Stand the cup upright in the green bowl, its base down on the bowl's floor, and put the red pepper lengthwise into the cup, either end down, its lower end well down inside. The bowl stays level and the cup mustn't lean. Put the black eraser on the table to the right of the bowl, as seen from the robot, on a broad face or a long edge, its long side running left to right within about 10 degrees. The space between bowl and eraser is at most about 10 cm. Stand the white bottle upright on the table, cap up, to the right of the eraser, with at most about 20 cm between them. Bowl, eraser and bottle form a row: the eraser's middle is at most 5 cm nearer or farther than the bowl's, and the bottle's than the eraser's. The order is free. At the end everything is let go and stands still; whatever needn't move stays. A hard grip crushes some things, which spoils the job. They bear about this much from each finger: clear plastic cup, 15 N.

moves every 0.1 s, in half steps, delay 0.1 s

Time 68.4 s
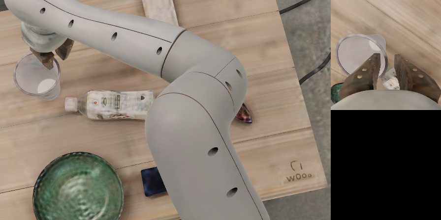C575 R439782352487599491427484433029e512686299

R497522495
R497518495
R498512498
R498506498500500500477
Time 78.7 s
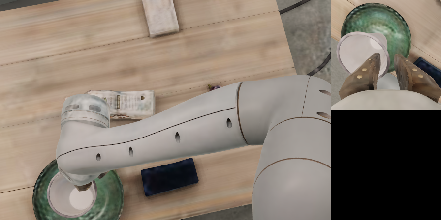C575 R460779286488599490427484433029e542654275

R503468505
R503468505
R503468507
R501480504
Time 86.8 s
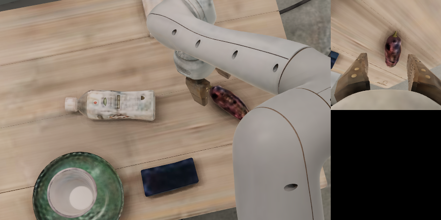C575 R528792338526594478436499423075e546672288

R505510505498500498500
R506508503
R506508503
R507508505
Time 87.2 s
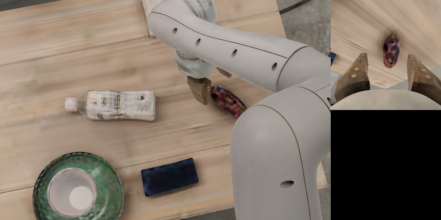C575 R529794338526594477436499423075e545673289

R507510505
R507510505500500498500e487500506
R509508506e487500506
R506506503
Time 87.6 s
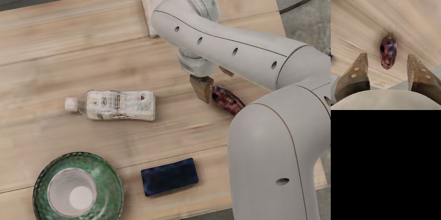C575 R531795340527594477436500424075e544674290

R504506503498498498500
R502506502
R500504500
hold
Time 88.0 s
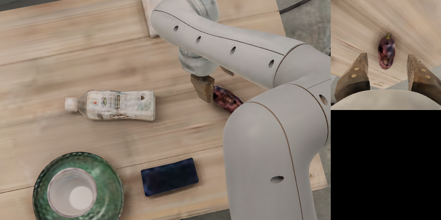C575 R531796340528593477436500423075e543675290

hold
R500514500
R500526500
R500524498
R500522500
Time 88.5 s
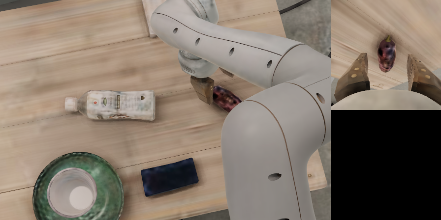C575 R531798340528593477437500423075e543676291

R500526500
R500530500
R500530500
R500528500
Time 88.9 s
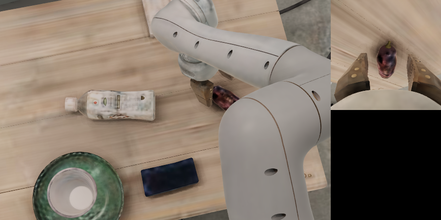C575 R531804340528593477437500423075e542679293

R500526500
R500520500
R500514500
R500506502502500500460
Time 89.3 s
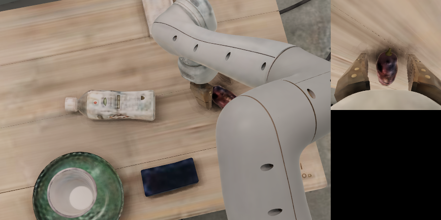C575 R531808340528593477437500423075e542682294

R500502502502500500460
R500500500500502500460
R500500500500502500471
R500500500500500500473
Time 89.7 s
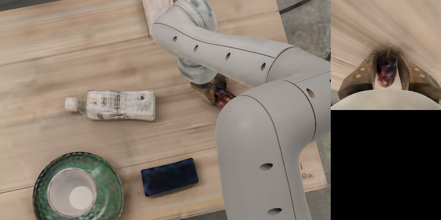C575 R531809340528593477436500423039e542682294

R500500500500500500473
R500500500500500500473
R500488500
R500476500
R500476500
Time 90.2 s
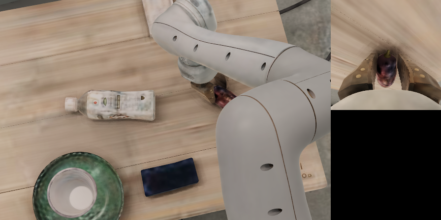C575 R531807340528593477436500423039e542681294

R500476500
R500472498
R500470500
R500470500
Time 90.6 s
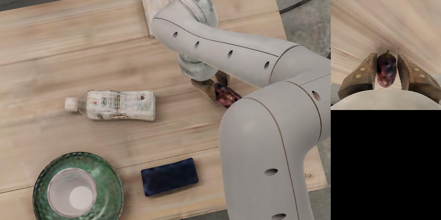C575 R531802340528593477436500423039e543678292

R498470498
R498468500
R500476500
R500488500
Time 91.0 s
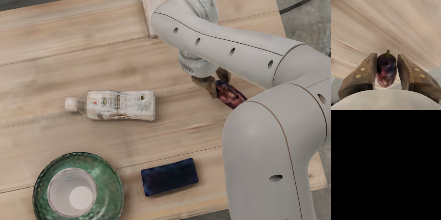C575 R531797340528593477436500423039e543675291

hold
hold
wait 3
R495490495501498504490
R489482492502496509490
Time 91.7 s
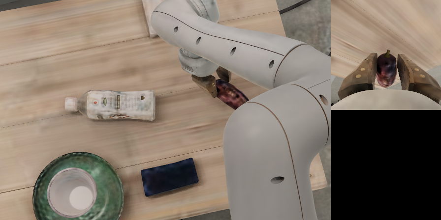C575 R531795340527593477437500423039e544674290

R487476493504496511490
R487474491504496513490
R489476492502496511490
R489478492502496509490
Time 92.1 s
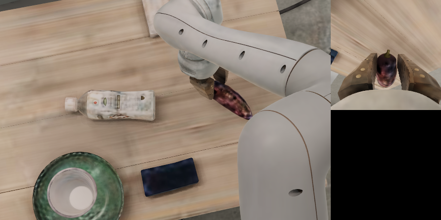C575 R528791338521596480439496420039e548669286

R483480491504496511490
R483476491504496513490
R488476489502496511490
R488478489504496511490
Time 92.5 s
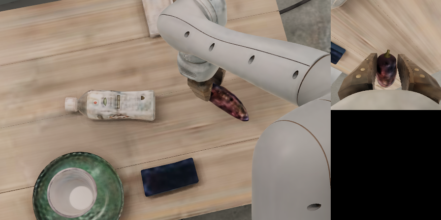C575 R525787335514597482443493418039e551665282

R483478491504494511490
R491484494503496507490
R489484494502498509490
R486482489502496511490
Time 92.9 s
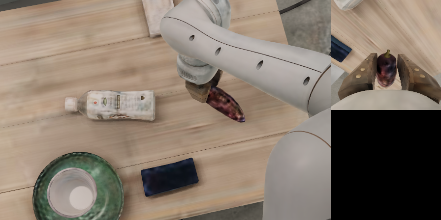C575 R522783334508598484446491416039e555662278

R486480489502496511490
R484480489504496511490
R484480489504496511490
R484478487502496511490
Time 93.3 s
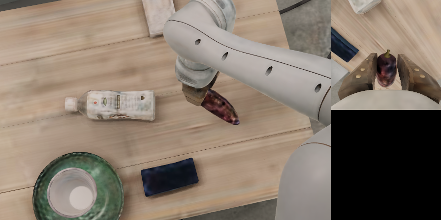C575 R519779331500599486450488414039e558660274

R491486492503498507490
R489486494502498509490
R484484489502496511490
R484482489504496511490
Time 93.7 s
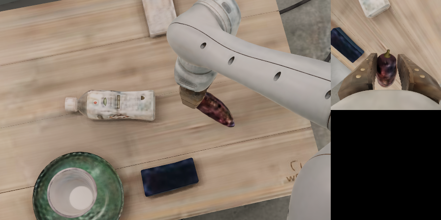C575 R516776329494599487453486413039e560658271

R484482487504494511490
R482482486502494511490
R482482488502496511490
R489488494503498507490
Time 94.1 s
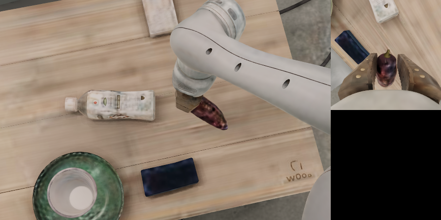C575 R512772326487598489458484411039e563656267

R489488492503498507490
R482486486502496511490
R482484486504496513490
R484484487504496511490
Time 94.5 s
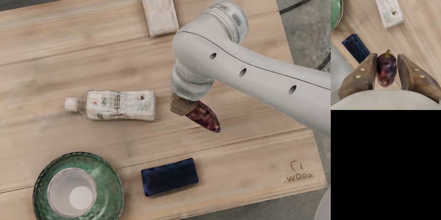C575 R508770323480598490461483409039e566654264

R482482486502496511490
R480482486502496511490
R489490492503498507490
R489490492503498507490
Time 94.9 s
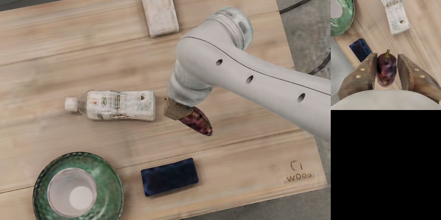C575 R505766321474596491465482408039e568653260

R482488488502496511490
R480484486504494513490
R482486486504496511490
R483486484502496511490
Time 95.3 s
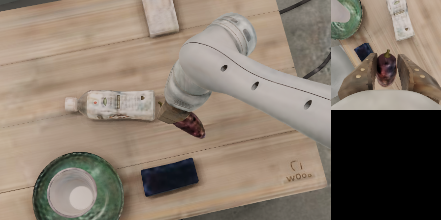C575 R501764318467594492470481406039e570653257

R481484484502496511490
R489490492503498507490
R487490491503498507490
R482488488502496511490
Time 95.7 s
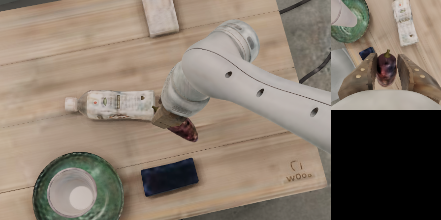C575 R497761315461592492474481405039e573652254

R480486486502494513490
R481488484502496511490
R481490484502496511490
R481488484504496511490
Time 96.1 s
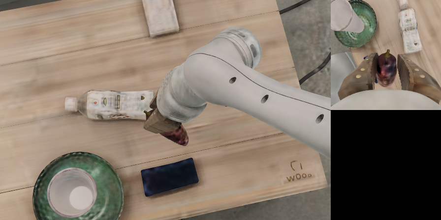C575 R493758312454589492479481404039e575653252

R487494491502498509490
R488494489500498508490
R482490488502496511490
R479490484502496511490
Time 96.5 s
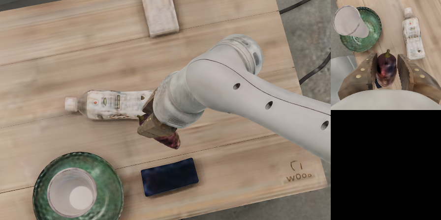C575 R490756309449585492483481403039e577653250

R479490484502496511490
R479490484502496511490
R481490484502496513490
R488494489502498509490
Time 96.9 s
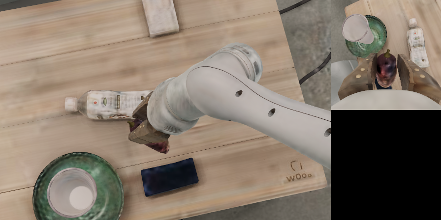C575 R485754306442581492488482402039e579654248

R487494491501498506490
R482492486502496509490
R479490484502496513490
R481492484502496513490
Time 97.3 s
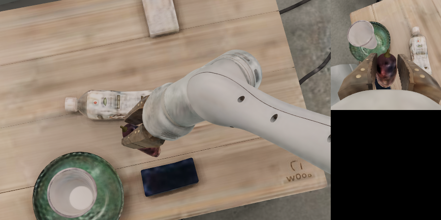C575 R481752303437577491492483402039e581655246

R478492486502496511490
R479492484502496511490
R486494489502496509490
R488496489500498508490
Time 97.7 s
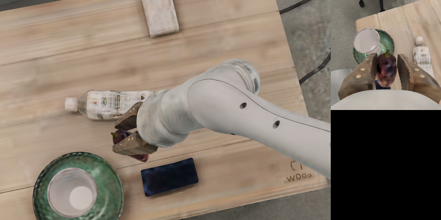C575 R477750300432573490497484401039e583657245

R480492486502496511490
R479492484502496511490
R479492484502496511490
R479492484502496513490
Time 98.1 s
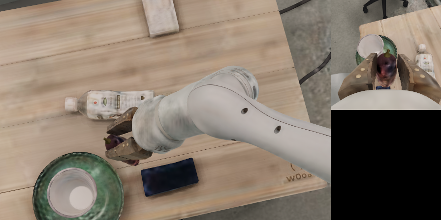C575 R473748297427568489501486401039e585660245

R479492484502496513490
R486496489500498508490
R486496489500498508490
R480494486502496511490
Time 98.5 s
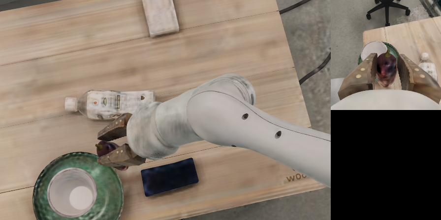C575 R470747294423563488505487401039e587663245

R477494483502496511490
R477494483502496511490
R477494483502494511490
R479494484502494513490
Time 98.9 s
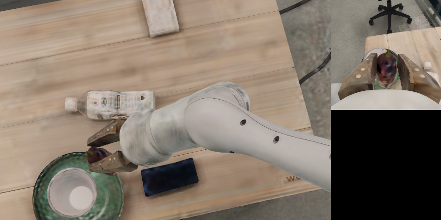C575 R465745291419557486510490401039e588666245

R486496489500498508490
R486496489500498508490
R481494484502496511490
R477496481502496513490
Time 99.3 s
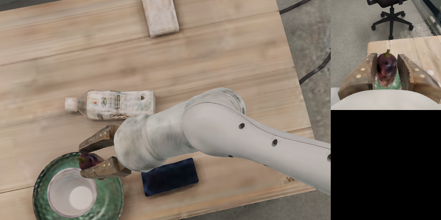C575 R461744288416552485513492401039e590670246

R477496483502496513490
R477496483502496511490
R477496483502496511490
R484498489500496508490
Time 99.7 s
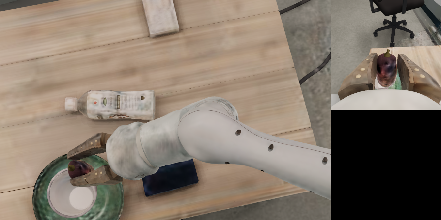C575 R457743284412545483517496402039e592676248

R486502489501498506490
R480504486501498506490
R477504481500496508490
R475504481500496508490
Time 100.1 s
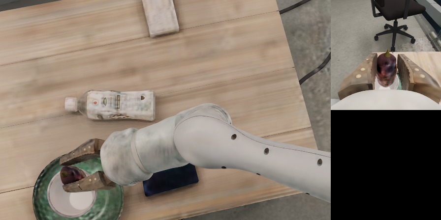C575 R453743281411541481519497402039e592679250

R475506481502496509490
R479504484503496507490
R489514492
R496524499
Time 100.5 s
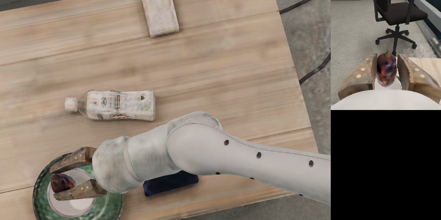C575 R449744278409537480522500402039e592684252

R498532500
R498532500
R498532500
R498532500
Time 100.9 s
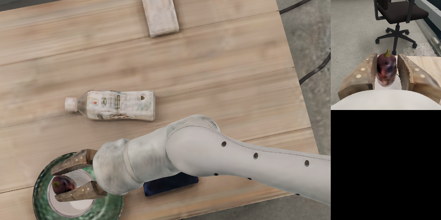C575 R449749278409536480522500402039e592688255

R498526498
R498526500
R500530500
R500532500
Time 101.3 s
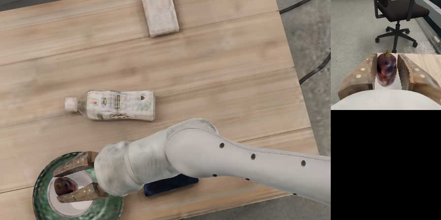C575 R449755278409536480522500402039e592691257

R498532500
R498532500
R498532500
R498532500
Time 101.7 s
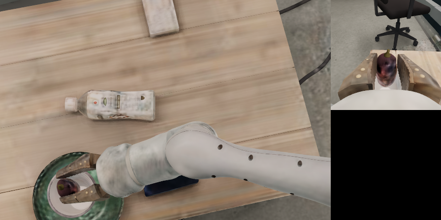C575 R449761278409536480522500402039e592695259

R498528500
R498528500
R500530502
R500532502
